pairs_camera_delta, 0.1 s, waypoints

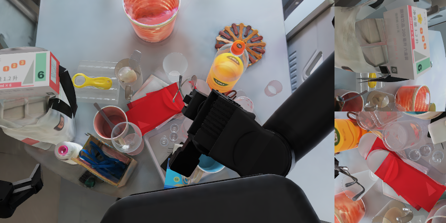R 68 -29 688, -9 -27 96, -87 -44 -21, 5. L -326 105 634, 9 -63 77, 99 11 -3, 107. Camera 898, 0 -23 -97

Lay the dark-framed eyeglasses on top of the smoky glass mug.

R: position x=-6 y=+0 z=+2 rotation rx=+1.9 ry=-1.3 rz=-2.1 grip=-5
